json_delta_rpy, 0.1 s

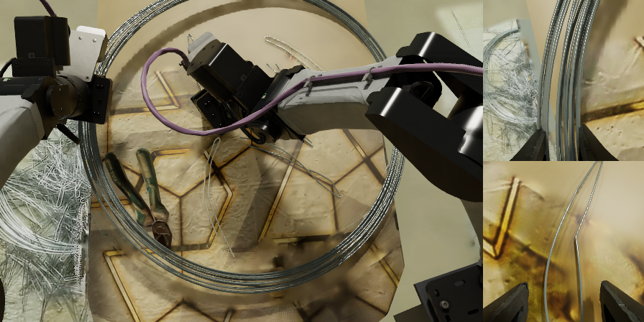R 415 -28 31, 61 23 -76, 36 -93 1, 45. L 461 157 70, 45 -13 -88, -47 -88 -11, 19. Camera 1 -1 852, 33 -3 -94, -31 -95 -8

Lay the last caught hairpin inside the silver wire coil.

{"right": {"position": {"x": -9.7, "y": 4.0, "z": 19.4}, "rotation": {"roll": 0.2, "pitch": -0.1, "yaw": 0.0}, "grip": 0.84}, "left": {"grip": 0.15}}
